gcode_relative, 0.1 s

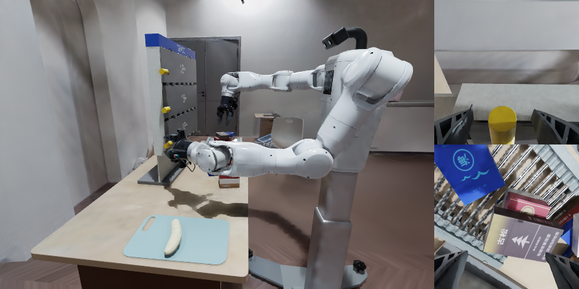R 518 -419 214, 13 25 -96, -71 70 9, 67. L 663 94 205, 87 -50 0, 0 0 100, 51. Camera 317 903 447, 17 -95 -27, -98 -17 0

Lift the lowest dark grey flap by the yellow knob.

T1 G91 G1 X-1.7 Y-8.4 Z-0.8 A-3.5 B0.8 C2.6 S66.2
T2 G91 G1 X0.1 Y-0.4 Z0.3 A0.0 B0.0 C0.0 S49.9
